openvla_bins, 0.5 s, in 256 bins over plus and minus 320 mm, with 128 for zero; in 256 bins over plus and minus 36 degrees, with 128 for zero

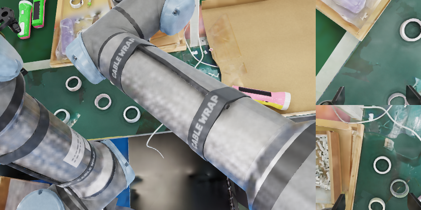R -39 -182 726, 10 24 96, 25 93 -26, 88. L -442 -125 826, 13 39 91, 64 66 -38, 88. Camera 763, -13 -40 -91

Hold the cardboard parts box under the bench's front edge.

128 128 128 128 128 128 255 128 128 128 128 128 128 255
